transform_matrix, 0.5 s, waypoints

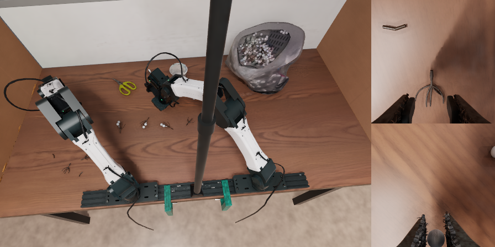R 409 128 46, 32 29 -90, 68 -73 0, 13. L 348 520 52, 2 14 -99, 97 -24 -1, 27. Camera -199 43 879, 51 -3 -86, -8 -100 -2
right matrix: 0.660 0.682 0.316 0.409 0.617 -0.732 0.289 0.128 0.429 0.005 -0.903 0.046; gripper: 0.013
left matrix: 0.242 0.970 0.024 0.348 0.960 -0.243 0.141 0.520 0.143 -0.011 -0.990 0.052; gripper: 0.027

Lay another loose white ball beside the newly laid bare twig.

right matrix: 0.746 0.613 0.262 0.314 0.578 -0.790 0.203 -0.001 0.332 0.000 -0.943 0.058; gripper: 0.009
